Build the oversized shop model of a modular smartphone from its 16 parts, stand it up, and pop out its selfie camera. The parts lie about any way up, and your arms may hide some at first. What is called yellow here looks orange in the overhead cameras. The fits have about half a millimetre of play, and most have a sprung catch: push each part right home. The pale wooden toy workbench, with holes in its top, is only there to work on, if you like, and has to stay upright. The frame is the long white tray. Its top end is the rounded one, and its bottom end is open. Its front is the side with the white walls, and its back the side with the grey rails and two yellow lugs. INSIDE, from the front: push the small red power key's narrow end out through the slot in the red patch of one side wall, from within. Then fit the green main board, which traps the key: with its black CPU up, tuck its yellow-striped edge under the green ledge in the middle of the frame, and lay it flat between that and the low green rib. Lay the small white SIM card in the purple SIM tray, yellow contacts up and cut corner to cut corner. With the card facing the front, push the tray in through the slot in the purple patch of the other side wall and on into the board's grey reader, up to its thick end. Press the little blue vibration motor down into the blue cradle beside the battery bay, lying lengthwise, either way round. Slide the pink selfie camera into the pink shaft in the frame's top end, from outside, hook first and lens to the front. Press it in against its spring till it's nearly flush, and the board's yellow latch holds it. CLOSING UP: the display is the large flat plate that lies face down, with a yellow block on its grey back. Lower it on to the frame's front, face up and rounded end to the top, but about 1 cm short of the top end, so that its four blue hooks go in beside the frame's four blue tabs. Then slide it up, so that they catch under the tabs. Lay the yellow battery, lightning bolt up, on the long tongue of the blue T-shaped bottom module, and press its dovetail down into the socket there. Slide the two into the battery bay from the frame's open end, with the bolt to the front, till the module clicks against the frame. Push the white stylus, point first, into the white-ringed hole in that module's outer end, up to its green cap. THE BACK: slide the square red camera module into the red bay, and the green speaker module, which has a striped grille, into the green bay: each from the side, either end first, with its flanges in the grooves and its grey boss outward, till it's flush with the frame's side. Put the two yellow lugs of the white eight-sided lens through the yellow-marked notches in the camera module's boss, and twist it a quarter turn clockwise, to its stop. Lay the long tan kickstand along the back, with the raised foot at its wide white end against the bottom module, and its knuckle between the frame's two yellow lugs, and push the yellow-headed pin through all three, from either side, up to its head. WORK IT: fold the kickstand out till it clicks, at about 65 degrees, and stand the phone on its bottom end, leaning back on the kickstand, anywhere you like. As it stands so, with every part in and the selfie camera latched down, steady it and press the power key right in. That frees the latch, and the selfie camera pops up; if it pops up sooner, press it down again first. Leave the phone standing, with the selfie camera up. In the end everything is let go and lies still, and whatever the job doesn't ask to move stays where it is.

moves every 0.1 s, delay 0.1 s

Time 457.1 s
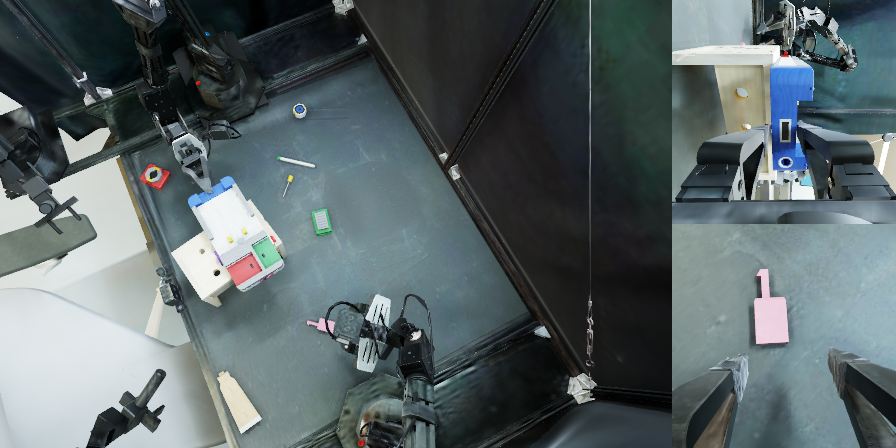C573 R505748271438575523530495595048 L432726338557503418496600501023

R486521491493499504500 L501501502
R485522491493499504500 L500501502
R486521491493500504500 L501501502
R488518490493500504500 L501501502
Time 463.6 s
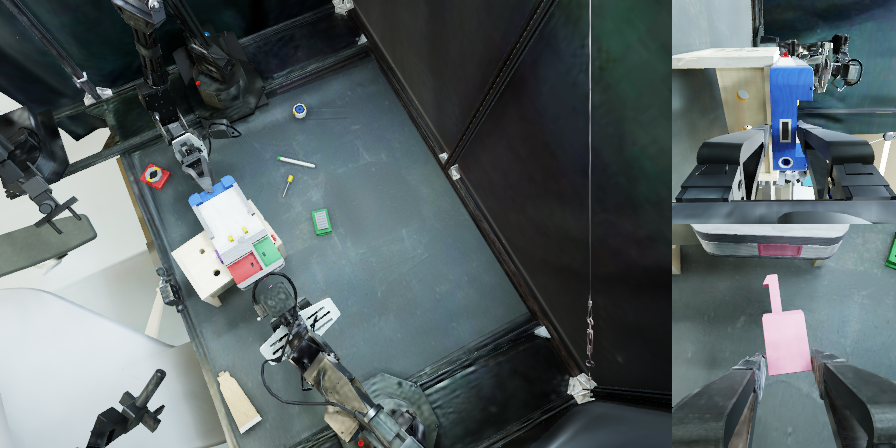C573 R477719277466576555583497556026 L432726339558503418497600501023

R495514504
R497517504499501499490
R498518503498501498490
R498519502497501498490
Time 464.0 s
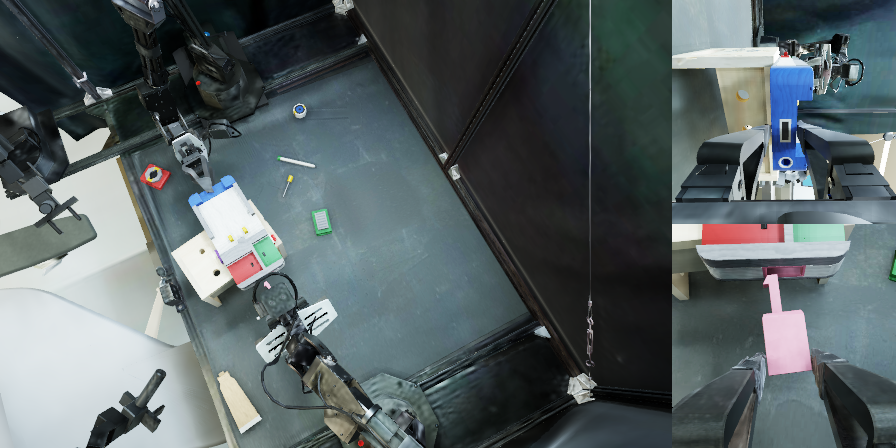C573 R474720279463572559585500553026 L432726339558503418497600501023

R497519502497500497490
R499517501497500497490
R501516499497501497490
R502514499497501497490
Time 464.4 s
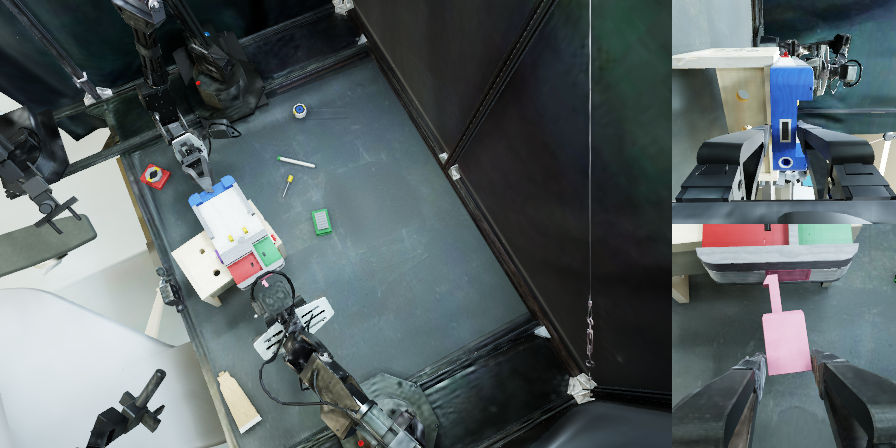C573 R473721280463572559584500553026 L432726339558503418497600501023

R502514498497500497490
R503513499497500497490
R502513499497501497490
R503514499497501496490
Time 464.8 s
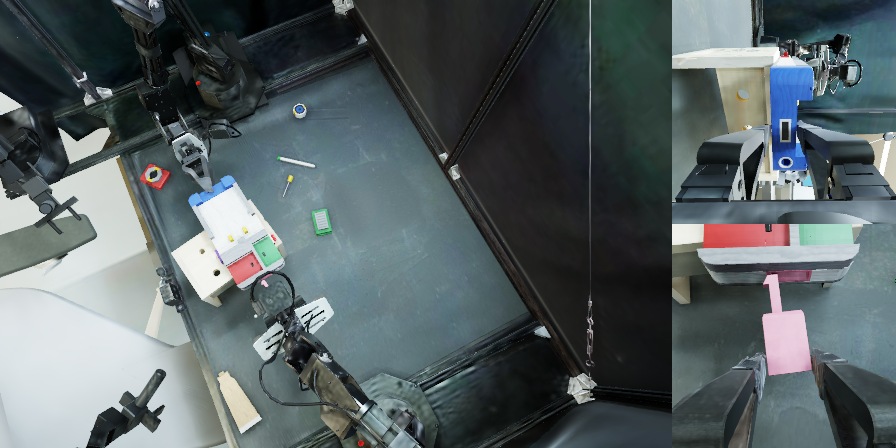C573 R473721279463572559584500554026 L432726339558503418497600501023

R503514499497501496490
R502513499497500497490
R502513499497500497490
R502512499497501498490
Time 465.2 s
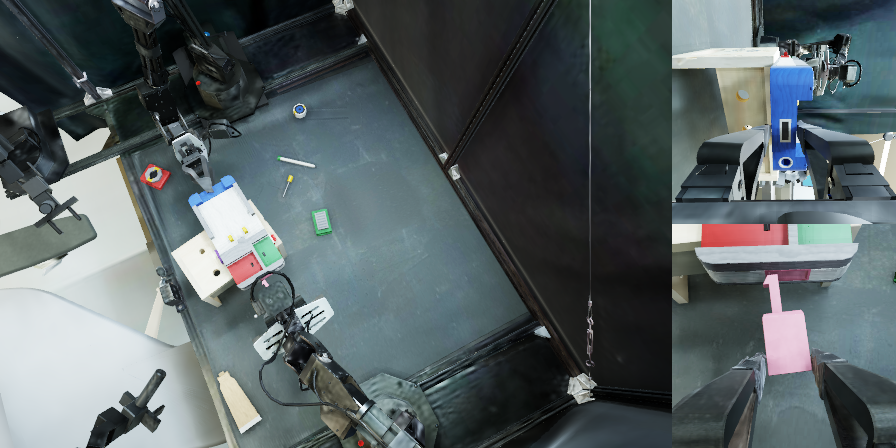C573 R473721279463572559585499553026 L432726339558503418497600501023

R502513499497501497490
R503512500497501497490
R503513499497501497490
R502513499497500497490
R503513499497501497490
R502513499497501497490
R503512500497501497490
R502512499497501497490
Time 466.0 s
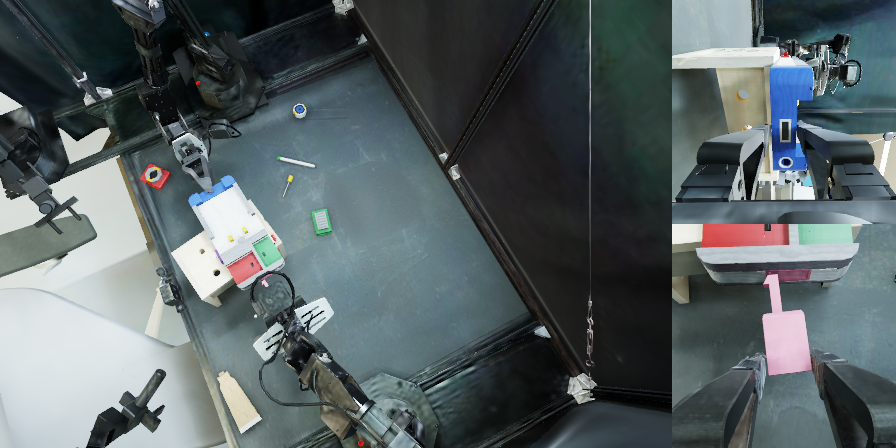C573 R473721279463572559585500553026 L432726339558503418497600501023

R503513499497501497490
R503514499497501497490
R502514499498501497490
R503516500498503497490
R502517500498503497490
R503519500498504497490
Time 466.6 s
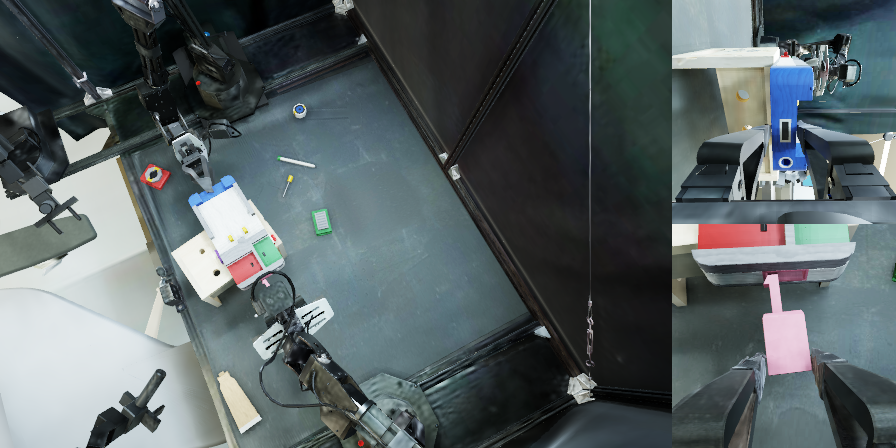C573 R473722280464572560586500551026 L432726339558503418497600501023

R503519499499504497490
R503519499499503497490
R503519499499502496490
R502518500498502496490
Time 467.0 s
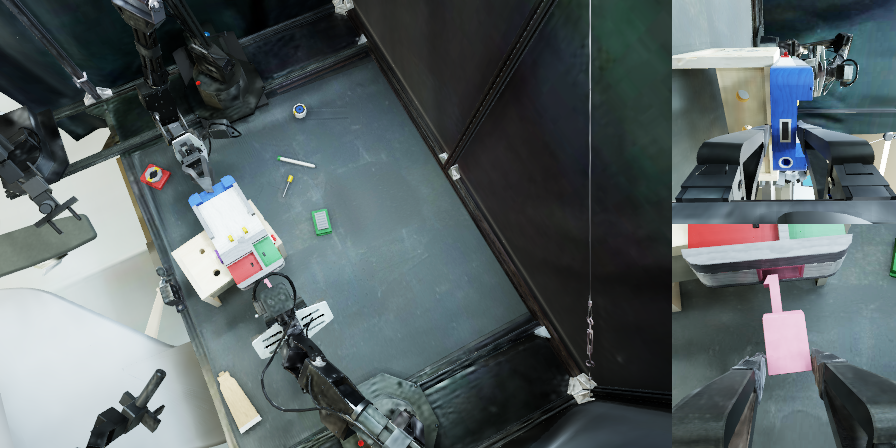C573 R473724280466571562588500547026 L432726339558503418497600501023

R502517501498502496490
R502515501498501497490
R502515501498500497490
R503514500498500497490
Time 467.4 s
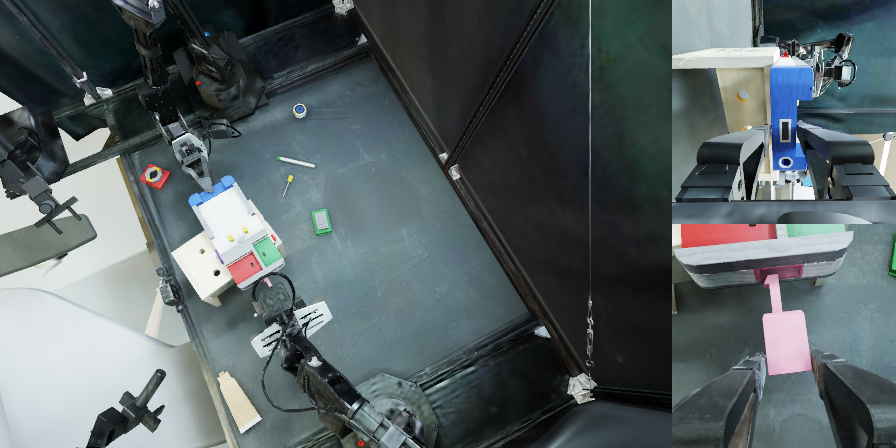C573 R473725281467571563589499546026 L432726339558503418497600501023

R504514500497501497490
R505513499497502497490
R505513499497502497490
R505513499497501497490
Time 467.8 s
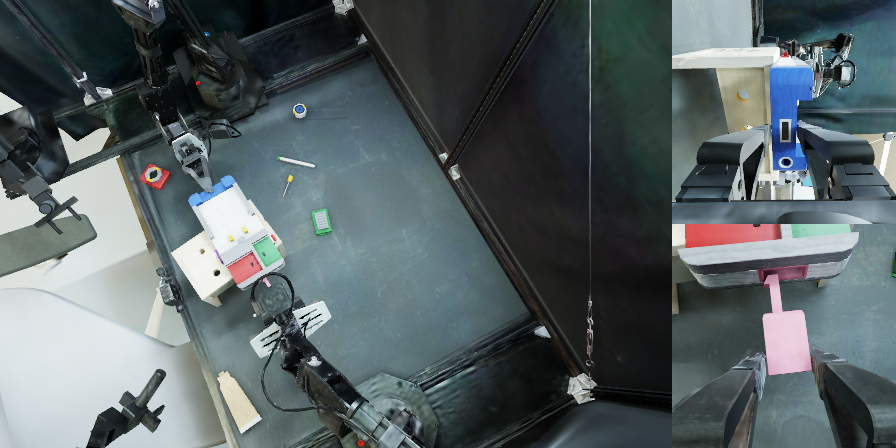C573 R472726281467570563588500547026 L432726339558503418497600501023

R504513499497501496490
R504513500497501496490
R505513499497501496490
R504511500498501497490
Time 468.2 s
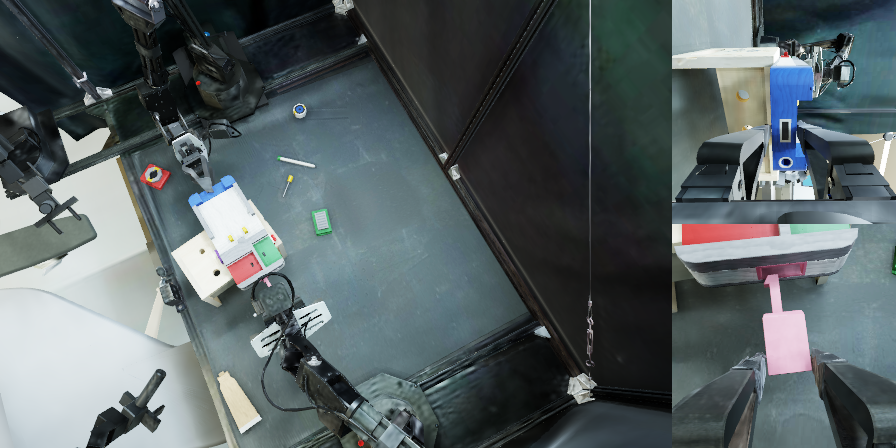C573 R472726280467571562589500547026 L432726339558503418497600501023

R504511500498501497490
R504511500498501497490
R504511500498501497490
R504511500498501497490
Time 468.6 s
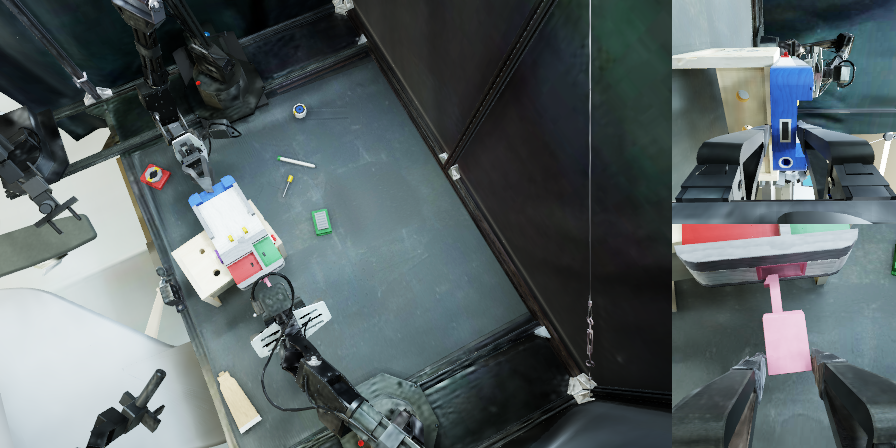C573 R472726281468571563588499547026 L432726339558503418497600501023

R504511500498501497490
R504512500497501497490
R504511500497501498490
R504512500498501497490
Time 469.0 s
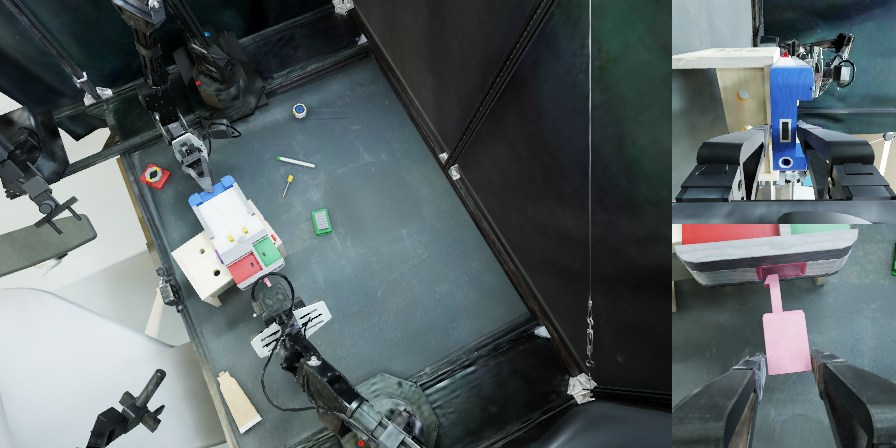C573 R472726280467571562588499547026 L432726339558503418497600501023

R504511500498502497490
R504512500498502497490
R504512500497501497490
R503512499497501497490
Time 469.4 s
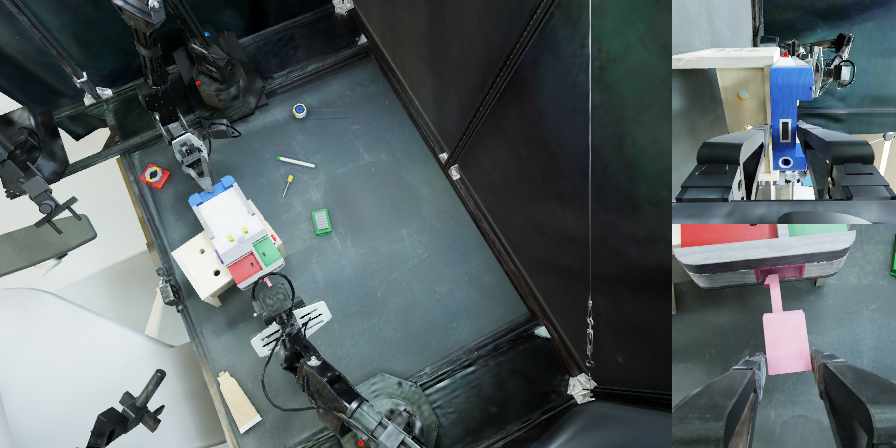C573 R472726281468571563589499546026 L432726339558503418497600501023

R504511500498501497490
R504511500498501497490
R504511500498501497490
R503511500498501497490
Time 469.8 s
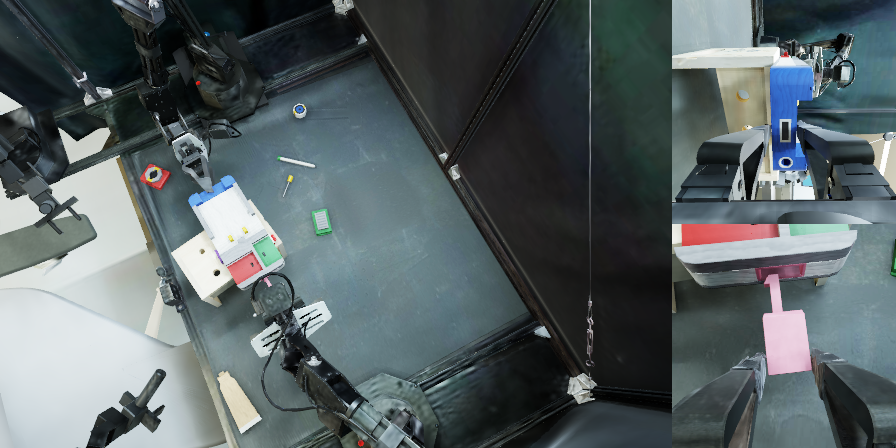C573 R472726281468571563588499547026 L432726339558503418497600501023

R504511501498501497490
R503511503498501497490
R502511504498502497490
R501510507498502497490
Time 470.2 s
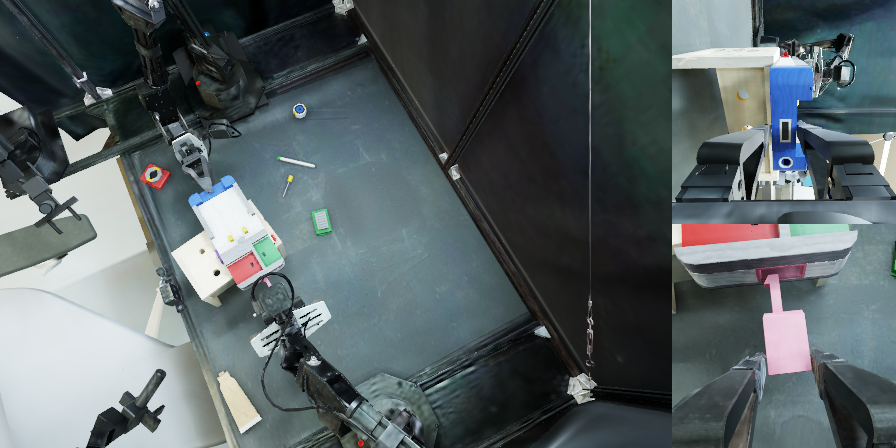C573 R472726281468571563588499547026 L432726339558503418497600501023

R499508509
R498507511
R498507512
R500508510
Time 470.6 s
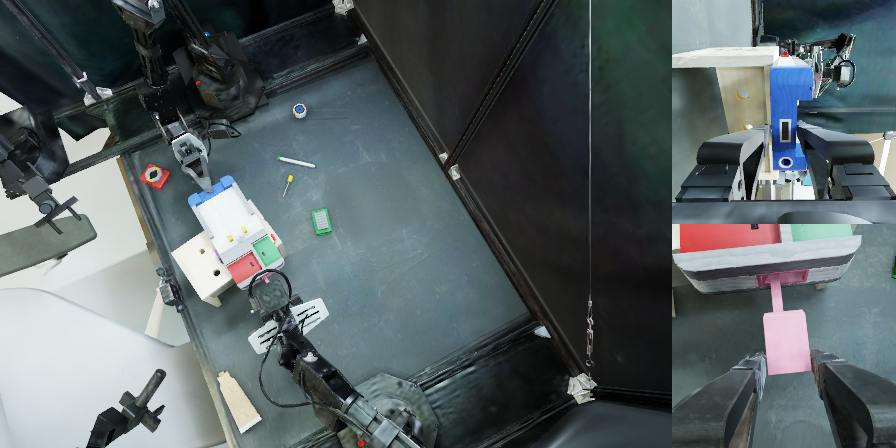C573 R471727282468571563589499546026 L432726339557503418497600501023

R500508508
R499508509
R501509508
R502509505
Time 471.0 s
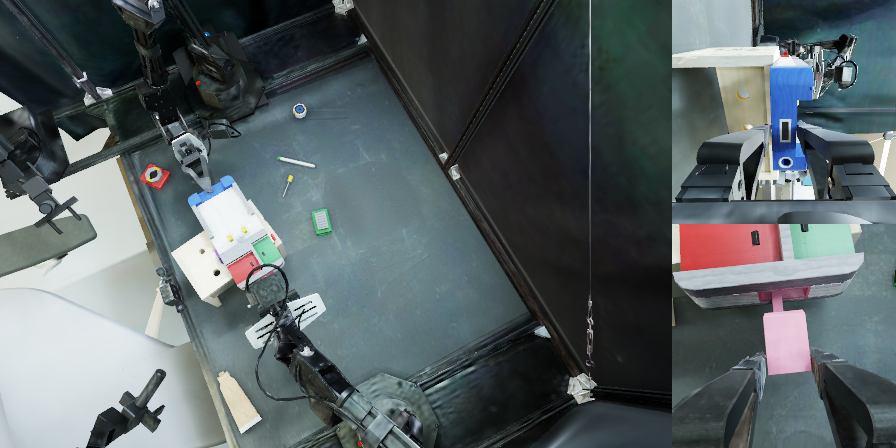C573 R470726285468571563589499546026 L432726339557503418497600501023

R503508504
R504508504
R503508504
R503508503
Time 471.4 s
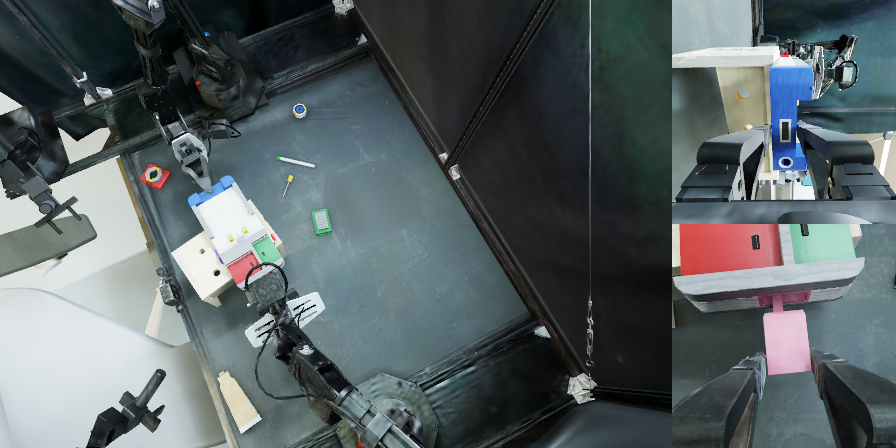C573 R470726285468571563589499546026 L432726339557503418497600501023

R504509503498501498490
R503508503
R504509503498502498490
R503508503499502498490
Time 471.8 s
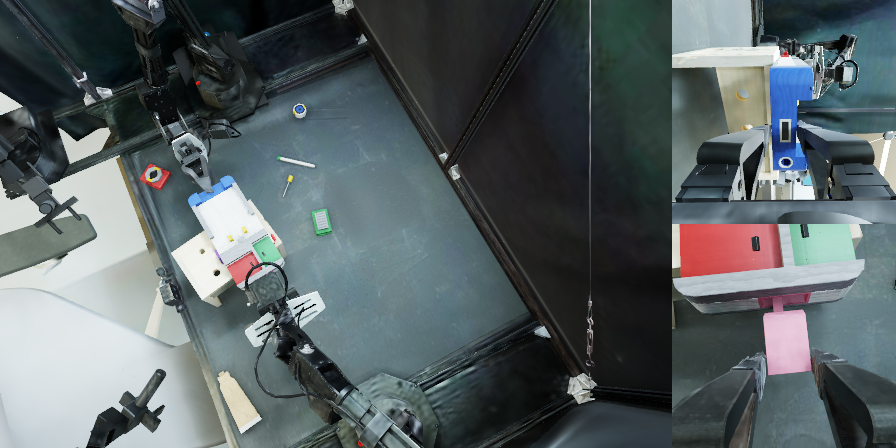C573 R470726285468571563588499547026 L432726339557503418497600501023

R503508503499501498490
R503509502498501498490
R503510501498501497490
R504509502498502497490
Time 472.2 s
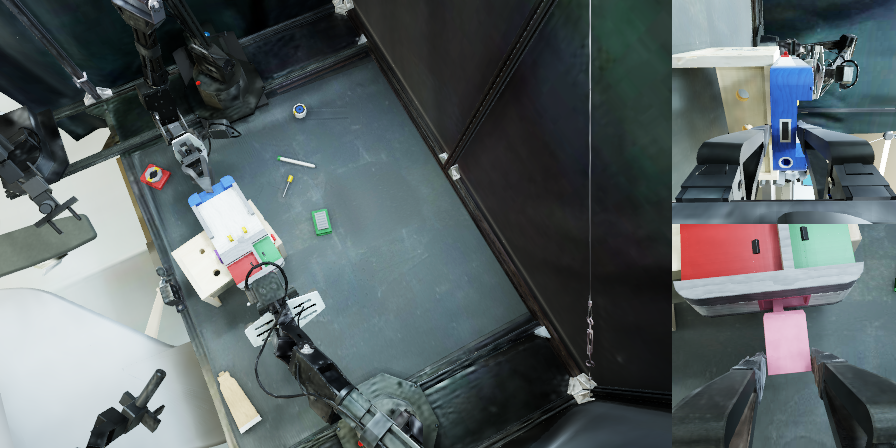C573 R469726285468571563589499546026 L432726339557503418497600501023

R504510502498501497490
R503509502498501498490
R504510502498502498490
R504509502498501498490
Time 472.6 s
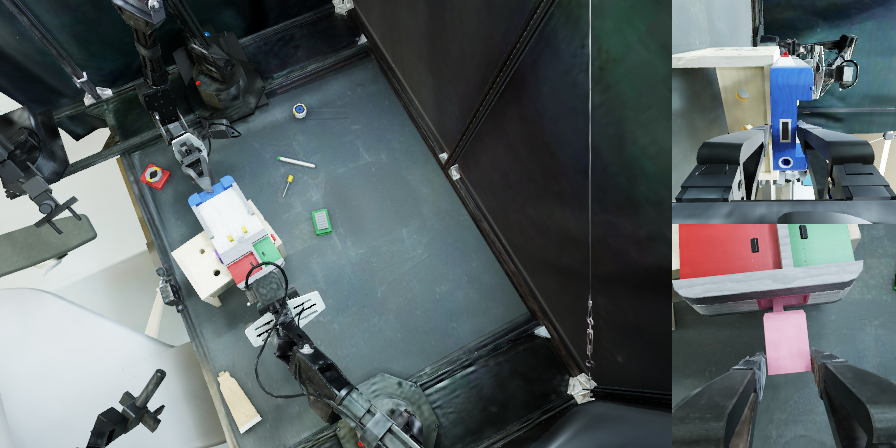C573 R470726285468571563589499546026 L432726339557503418497600501023

R504509502498501498490
R503509502498501497490
R504509503498502497490
R503508503498502497490
R503507505498501498490
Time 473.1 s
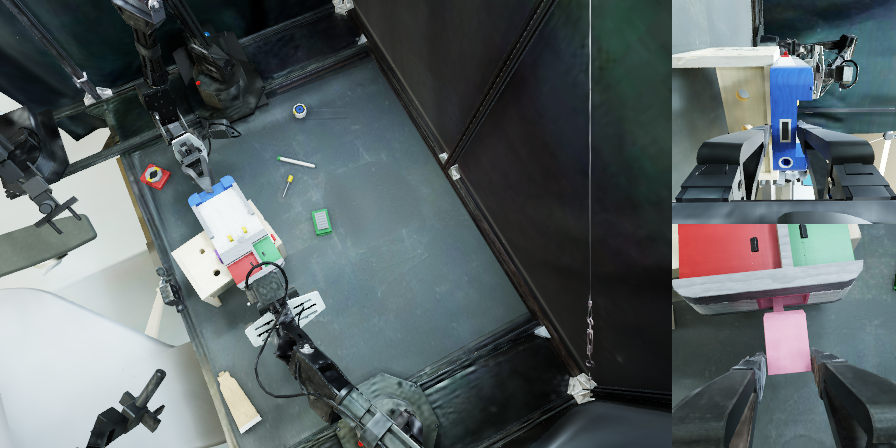C573 R470726285468571563589499546026 L432726339557503418497600501023

R502507505
R502506507
R501506507499502498490
R501507507499502498490
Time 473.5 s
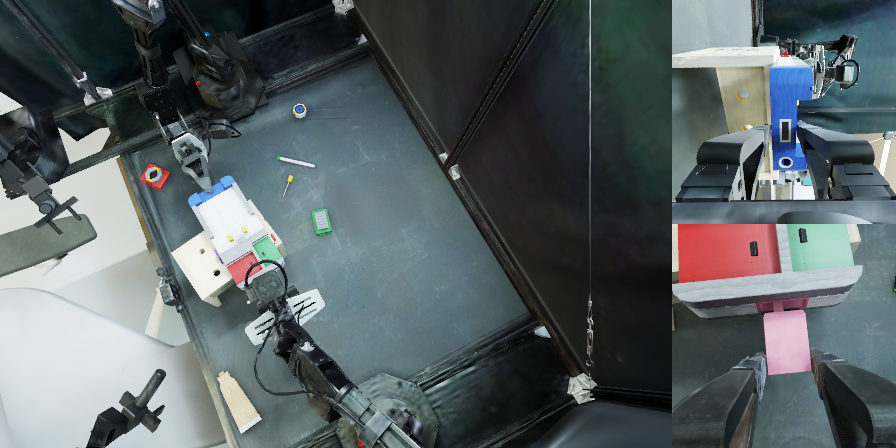C573 R469726286468571563588499547026 L432726339557503418497600501023

R500507507498502498490
R500508507498502498490
R500508508498502498490
R499508509
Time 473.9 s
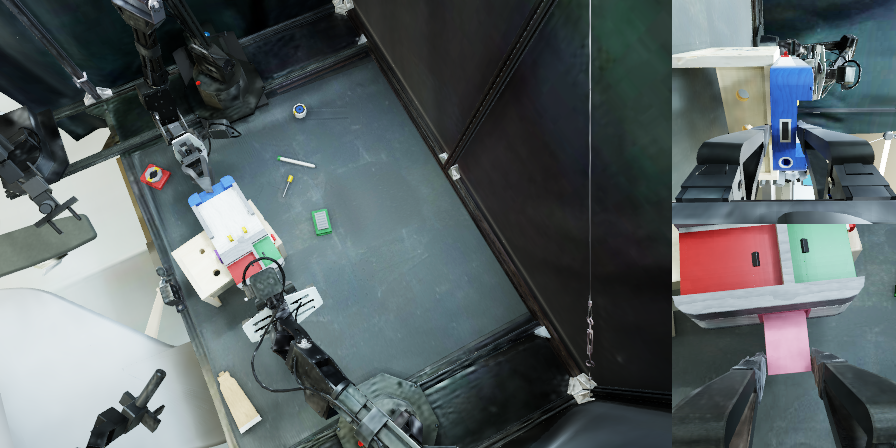C573 R468726287468571563589499546026 L432726339557503418497600501023

R500509509498502498490
R500509509498501498490
R501509508498501498490
R501508508
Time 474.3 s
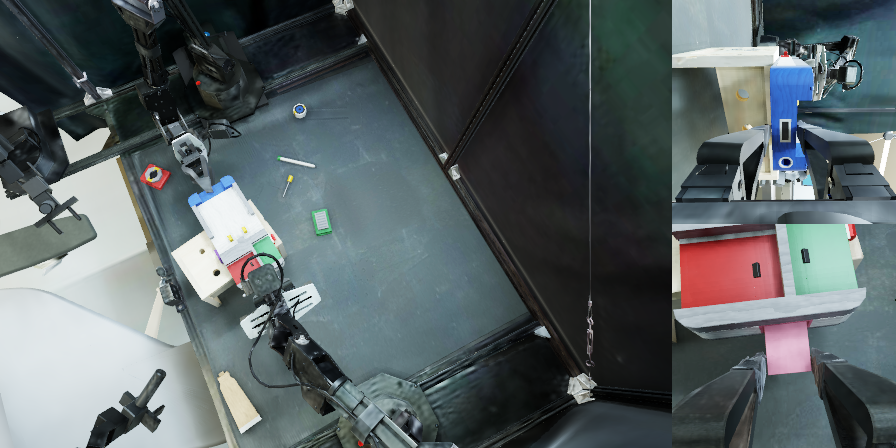C573 R467726289468571563589499546026 L432726339557503418497600501023

R502508506
R502508505
R503509505499501497490
R502508505
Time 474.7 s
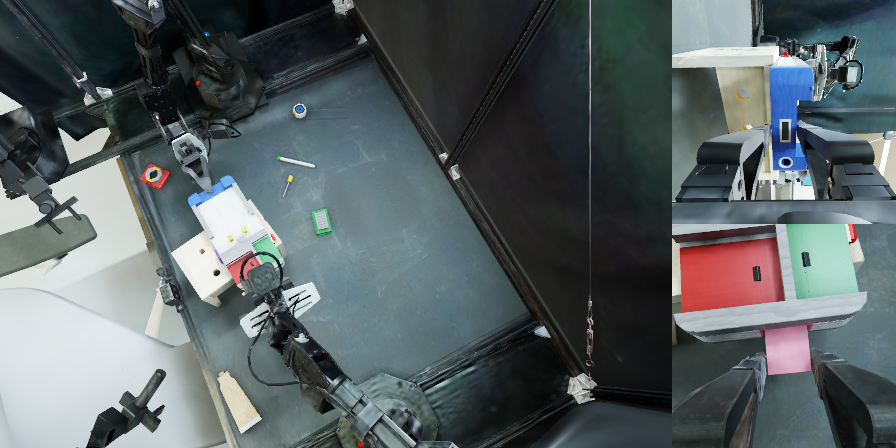C573 R467726289468571562589500546026 L432726339557503418497600501023

R503508505
R503509505499501497490
R502509505
R502509505
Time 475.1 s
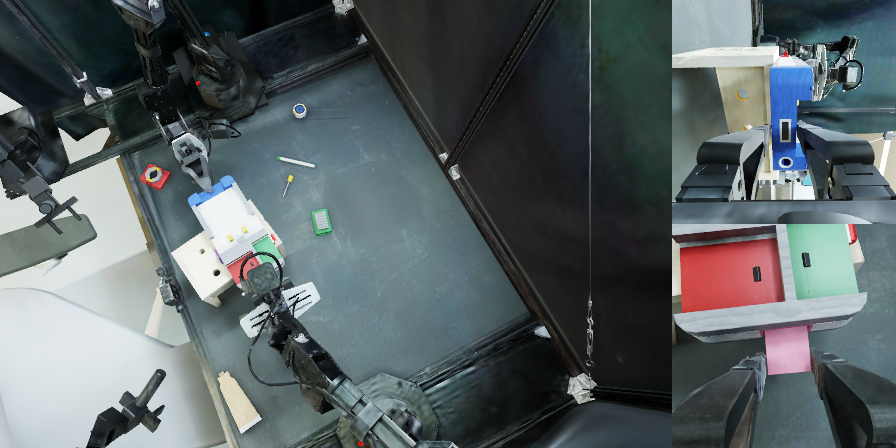C573 R467726289468571563589499546026 L432726339557503418497600501023

R502508505
R502509504
R502509505499501497490
R503509505499501497490
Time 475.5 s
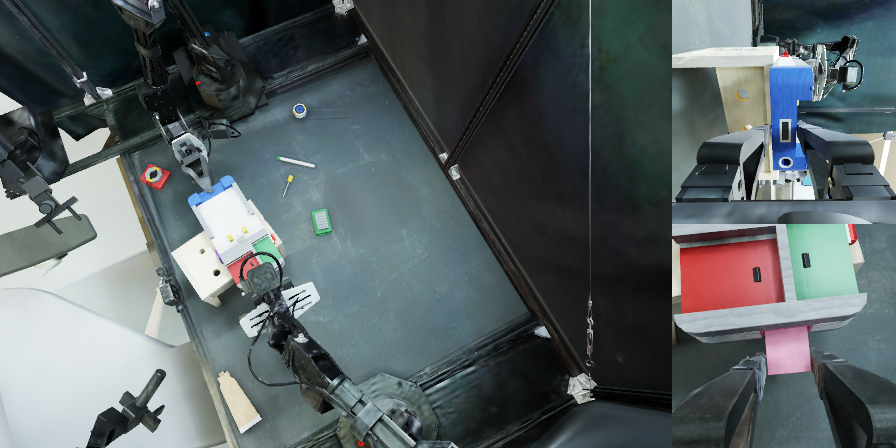C573 R467726289468571563589499546026 L432726339557503418497600501023

R503509505499501497490
R503509505498501498490
R503508505
R503509505498501498516
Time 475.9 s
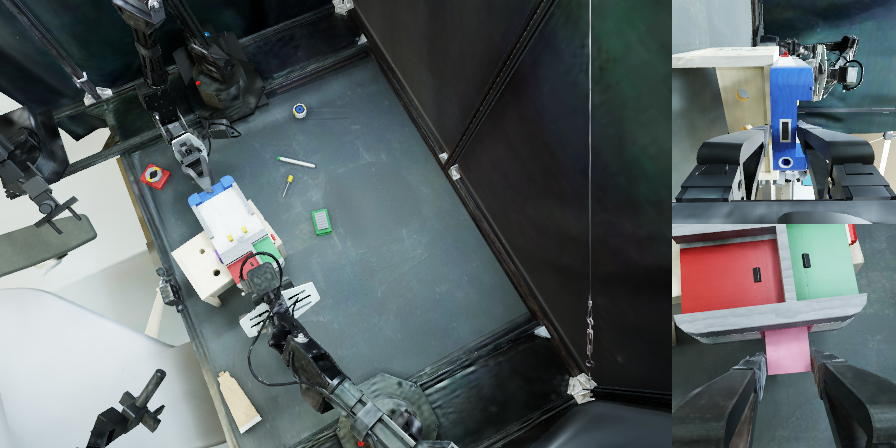C573 R467725289468571563589499546026 L432726339557503418497600501023

R503508504499501498516
R503509504499501498513
R503508504499502498500
R503509503498502498500
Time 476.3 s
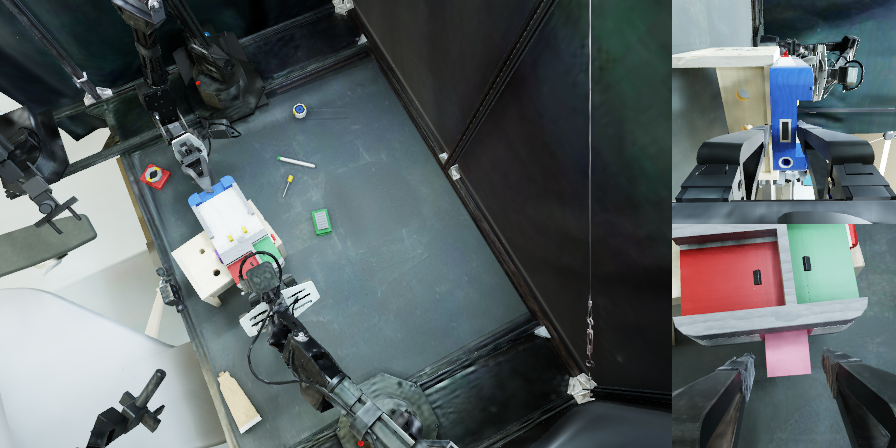C573 R467726290468571563588499547040 L432726339557503418497600501023

R503509502498501497500
R503509502498501497500
R505509499498502498500
R507510495498502498500
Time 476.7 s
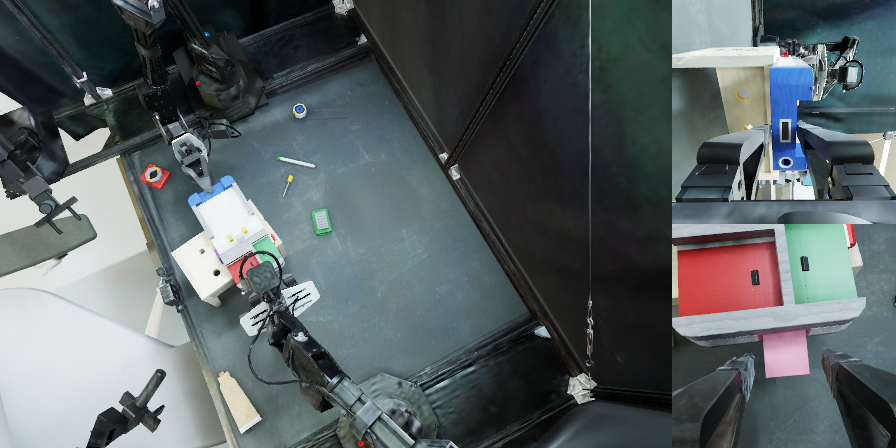C573 R467726290468571563589498546040 L432726339557503418497600501023

R509510491498501498500
R510512489498501498500
R510513488497501497500
R509512489498500497500
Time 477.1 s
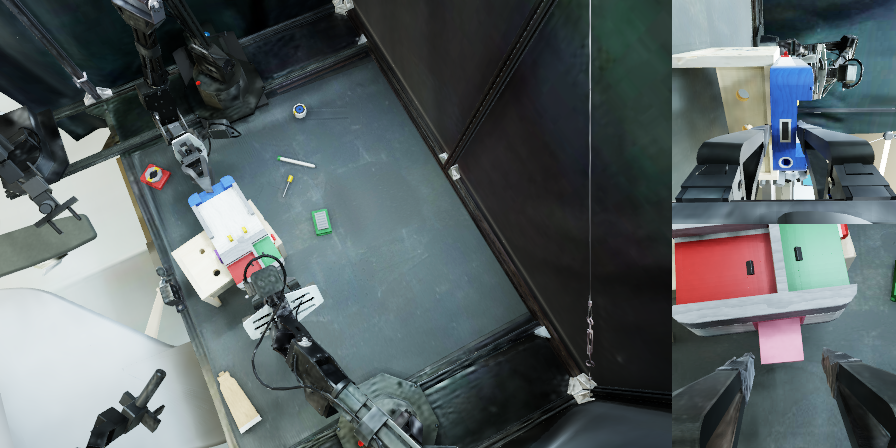C573 R469725288468570564589499546040 L432726339557503418497600501023

R508512491498501497500
R506512493498501497500
R505513495497501497460
R505512497497500497460
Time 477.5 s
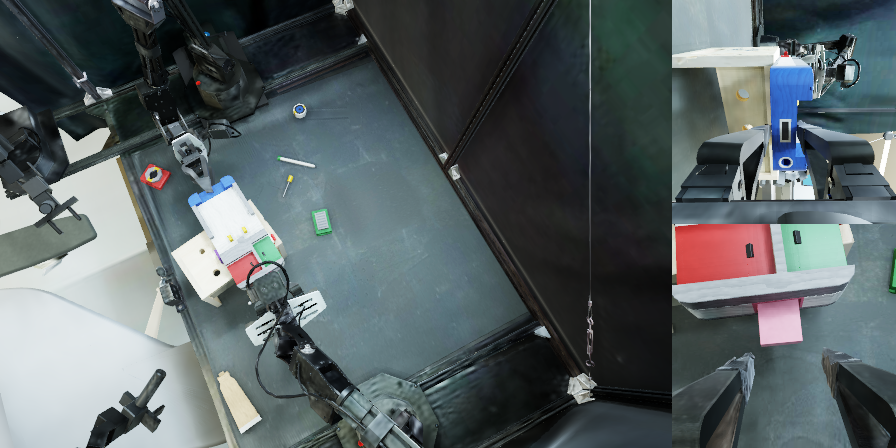C573 R470725286468570564589499546033 L432726339557503418497600501023

R505512498497500497475
R505512499498501497494
R505512499498501497500
R505512499498501497500
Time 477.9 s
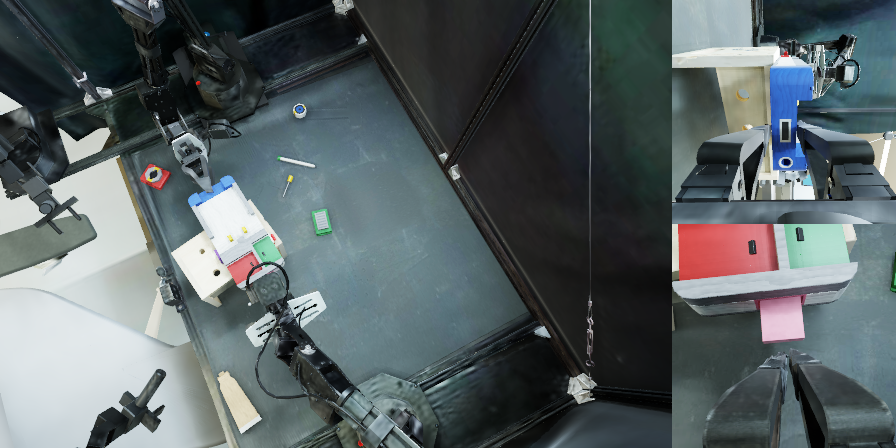C573 R470725285468570563589499546000 L432726339557503418497600501023

R505512499497501497500
R503512501497501498500
R502512502498501498500
R501512505498501497500
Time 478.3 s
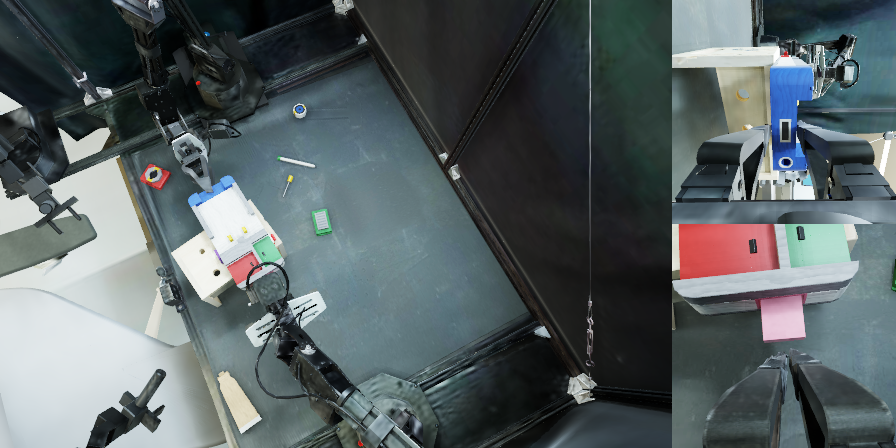C573 R470726285468570563589499546000 L432726339557503418497600501023

R501511506498501497500
R500510508498502498500
R499508509498502498500
R499508510498502498500
